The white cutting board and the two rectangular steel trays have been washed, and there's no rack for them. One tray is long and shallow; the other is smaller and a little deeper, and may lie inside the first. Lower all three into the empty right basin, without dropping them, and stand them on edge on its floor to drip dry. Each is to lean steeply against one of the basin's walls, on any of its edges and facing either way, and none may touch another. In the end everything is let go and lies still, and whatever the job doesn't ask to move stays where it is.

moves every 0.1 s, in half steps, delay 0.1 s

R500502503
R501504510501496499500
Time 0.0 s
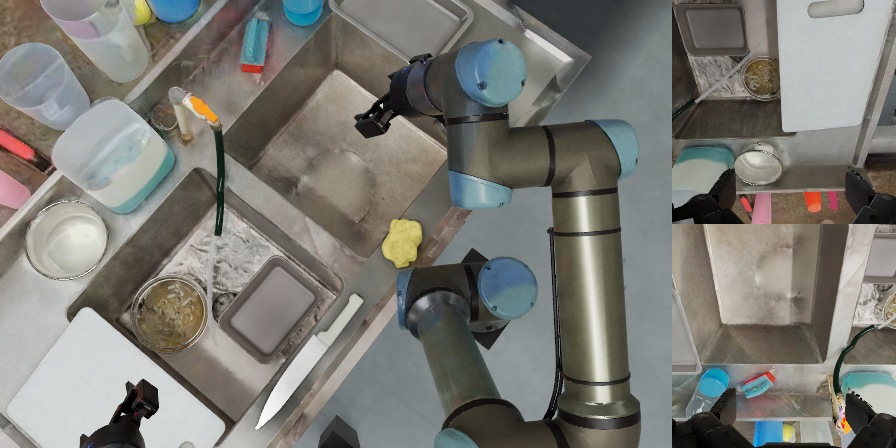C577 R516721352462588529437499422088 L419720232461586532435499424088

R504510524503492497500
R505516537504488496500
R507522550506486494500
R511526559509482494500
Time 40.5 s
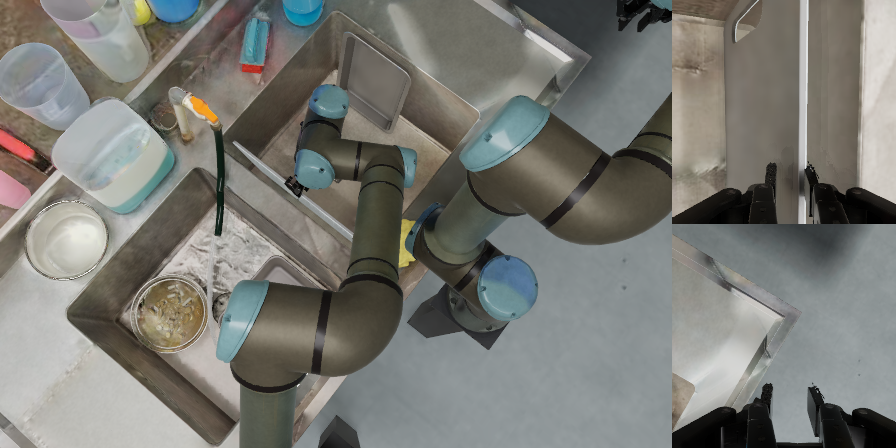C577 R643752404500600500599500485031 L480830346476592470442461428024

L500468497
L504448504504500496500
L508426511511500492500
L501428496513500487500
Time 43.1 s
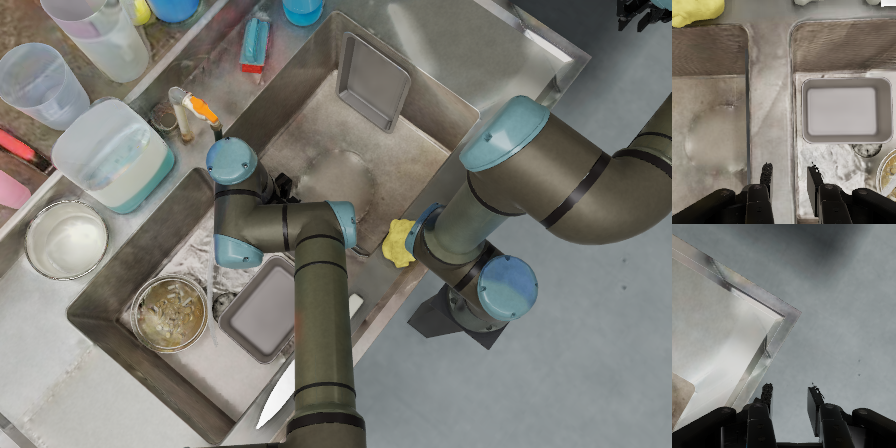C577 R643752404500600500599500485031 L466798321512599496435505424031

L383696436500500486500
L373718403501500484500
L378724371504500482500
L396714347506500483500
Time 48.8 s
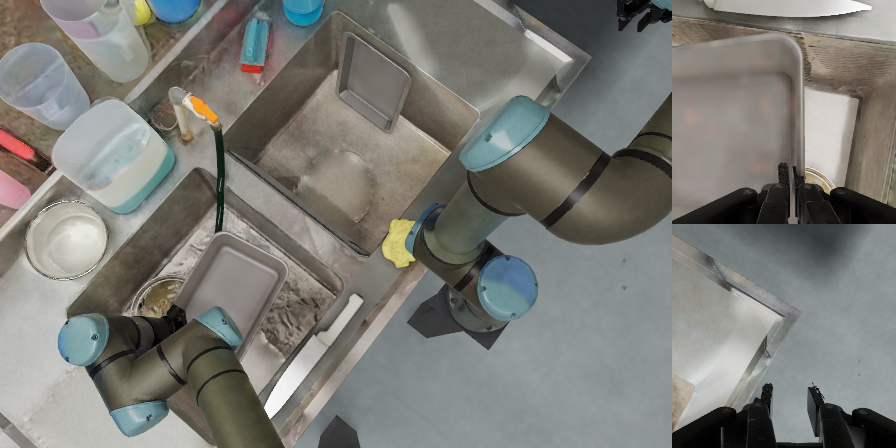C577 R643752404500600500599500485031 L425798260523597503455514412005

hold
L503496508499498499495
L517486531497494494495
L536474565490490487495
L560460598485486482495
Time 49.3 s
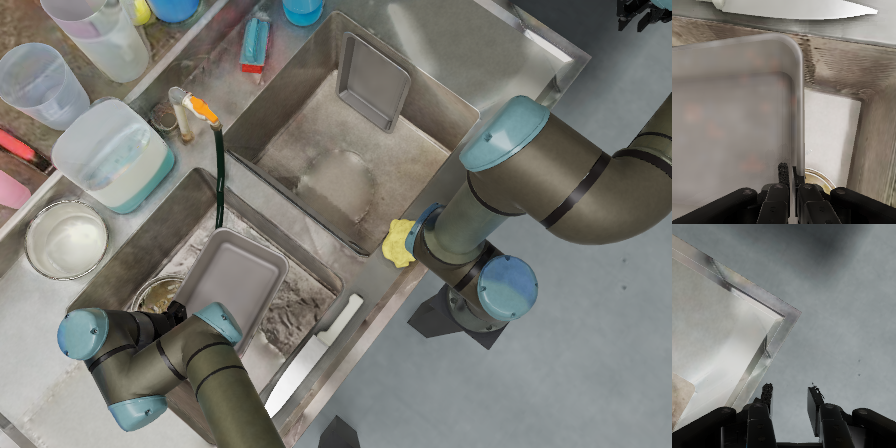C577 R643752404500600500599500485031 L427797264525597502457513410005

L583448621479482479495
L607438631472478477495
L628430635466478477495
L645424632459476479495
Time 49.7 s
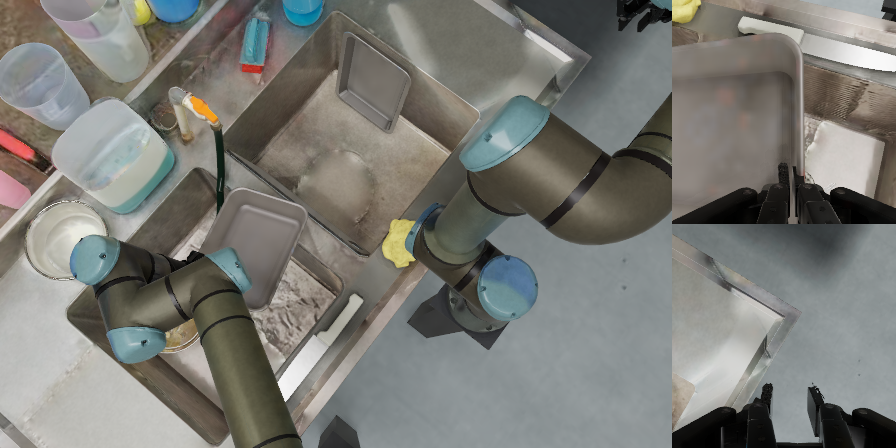C577 R643752404500600500599500485031 L443787285538592492470504405005

L658422622458476483495
L662422607455476486495
L661426588456480490495
L651432570458482494495
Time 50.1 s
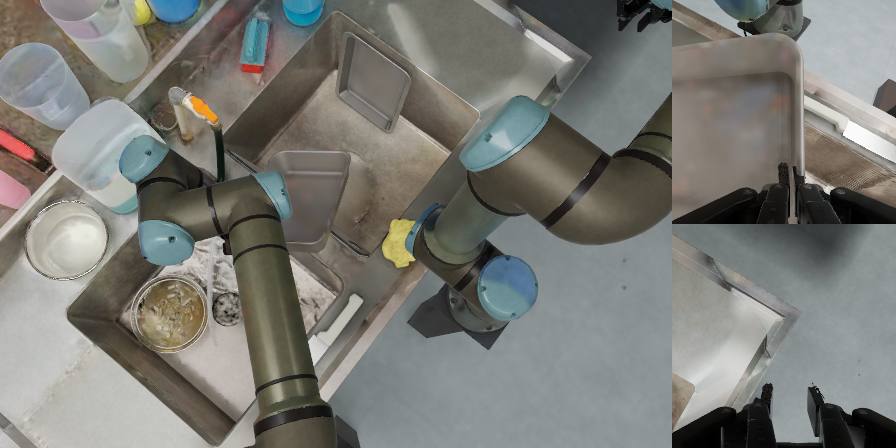C577 R643752404500600500599500485031 L475771309551581472485477404005

L633442552462486498495
L602456534472490500495
L562472520483494500495
L527488507493498501495
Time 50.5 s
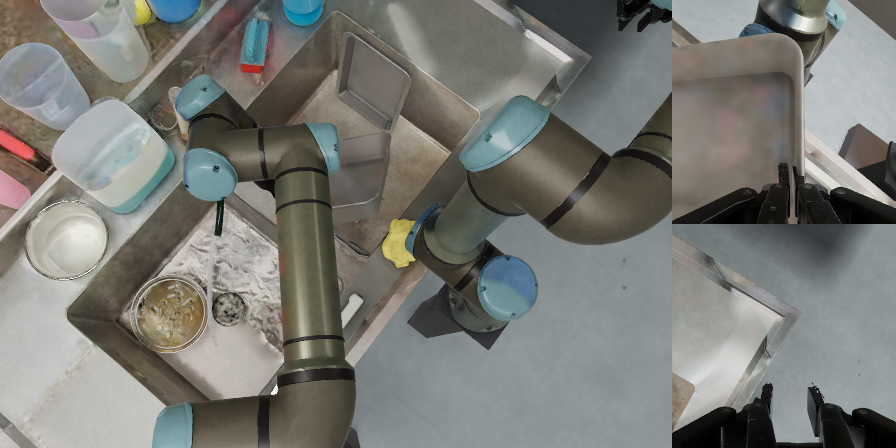C577 R643752404500600500599500485031 L495762316554574461492459409005

L507496501
hold
hold
hold
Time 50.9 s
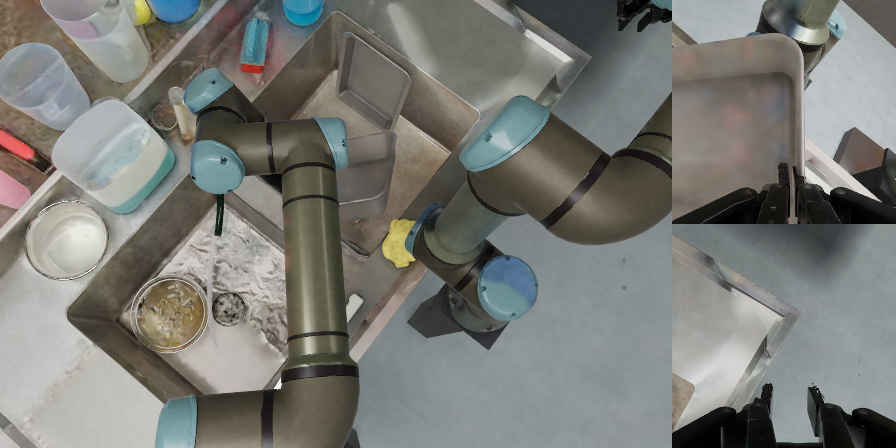C577 R643752404500600500599500485031 L496762317554574460492457410005

hold
L504506507499498499495
L514526523494492500495
L532552547490482501495
L549580570484474501495
L563604584479468501495
L575626589473464501495
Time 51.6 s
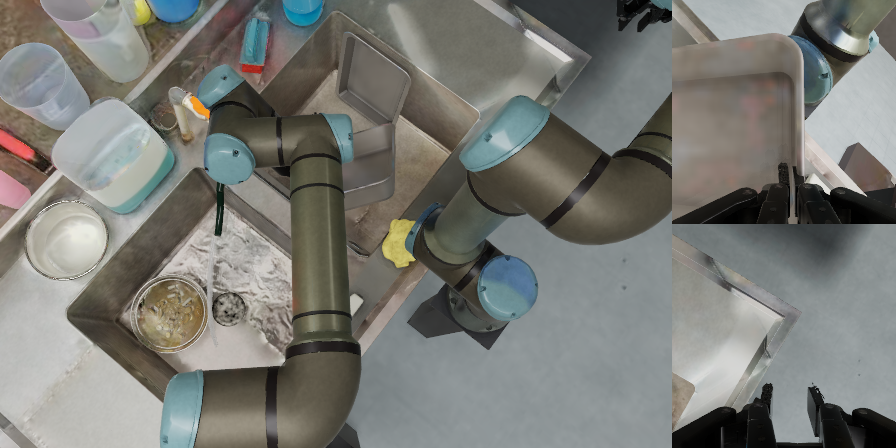C577 R643752404500600500599500485031 L504775328559571462505449414005

L586642590470462501495
L593654585467460501495
L597660578463460500495
L597660564462460501495
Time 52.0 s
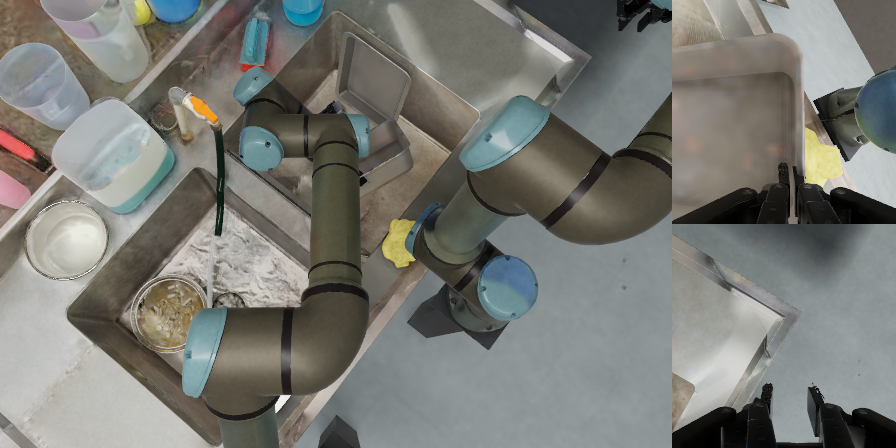C577 R643752404500600500599500485031 L520802344568564464526433430005

L592656550460464500495
L586646536463468500495
L576632523466472500495
L564608513472478500495
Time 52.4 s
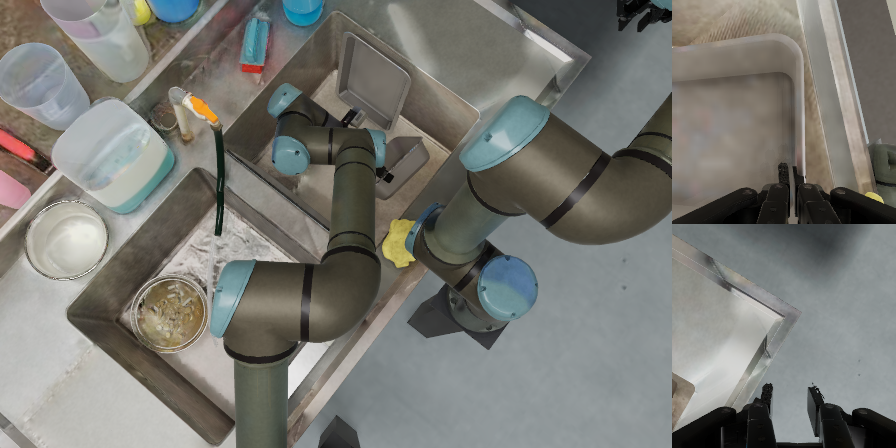C577 R643752404500600500599500485031 L536829352576556465539419455005

L547582504477484500495
L528550503487490499495
L513522501494494500495
L503506500
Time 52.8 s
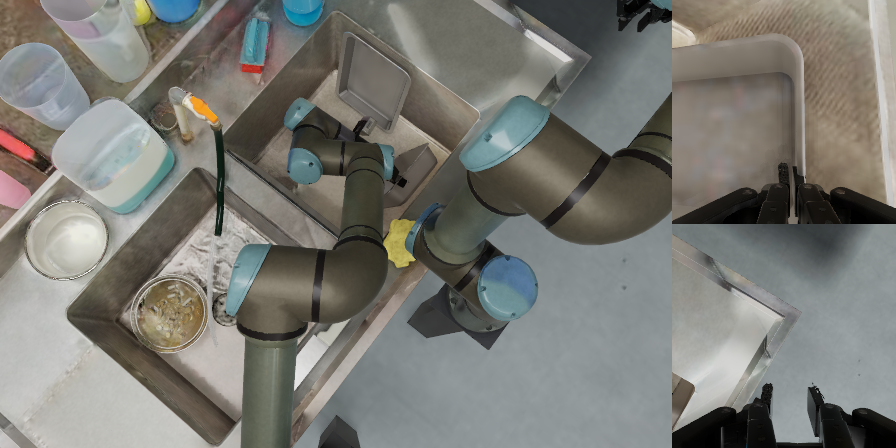C577 R643752404500600500599500485031 L542840352578552466541415466005

hold
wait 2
L501504499
L501506499
L500506500
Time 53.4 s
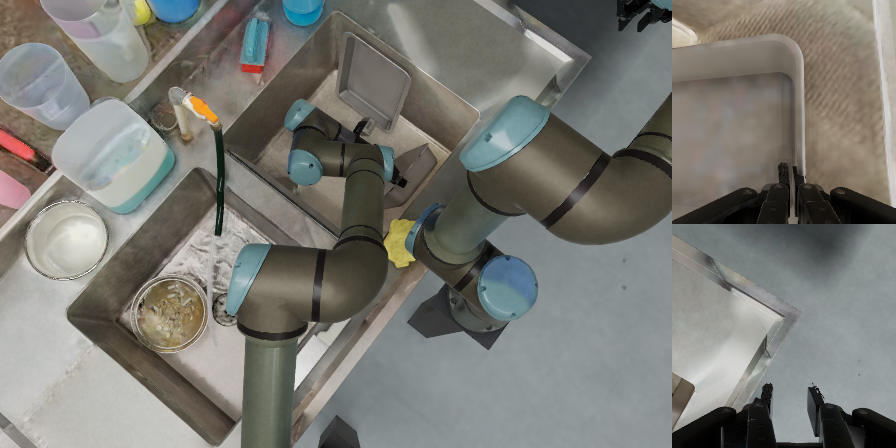C577 R643752404500600500599500485031 L543841352578552466542415467005

L500506500
L500506500
L500506500
L500506500
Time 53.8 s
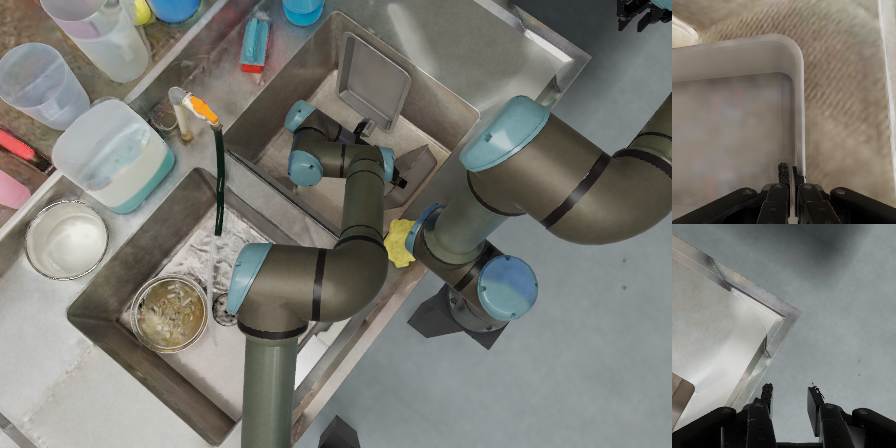C577 R643752404500600500599500485031 L543842352578552466542415467005

L500506500
L500506500
L500506500
L500506500
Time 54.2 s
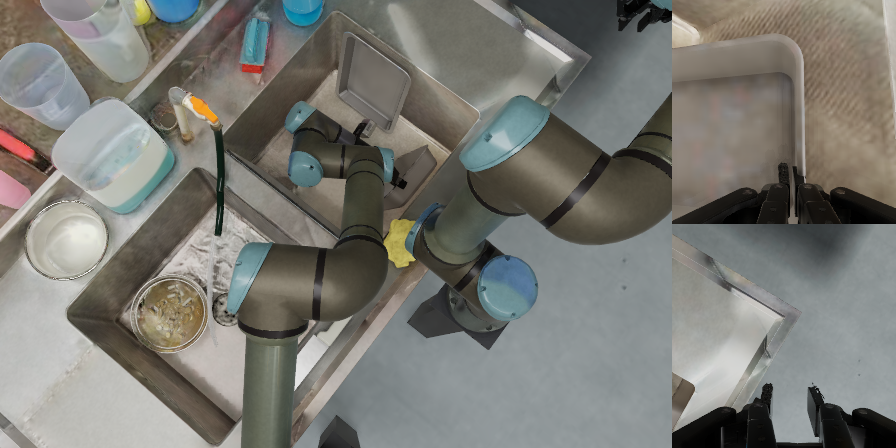C577 R643752404500600500599500485031 L543843352578552466542415467005

L499504501
L499504501
L500506503
L500504500
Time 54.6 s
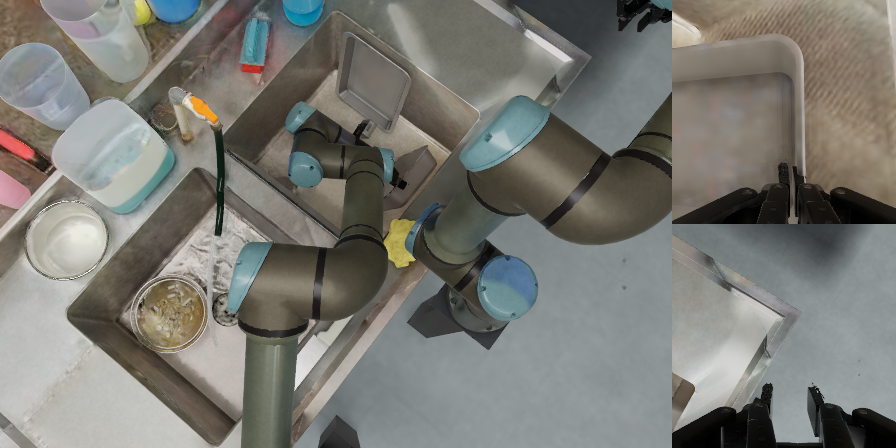C577 R643752404500600500599500485031 L543843352578552466542415467005

L500506500
L500500500
hold
L500498500
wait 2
L500498500500500500527
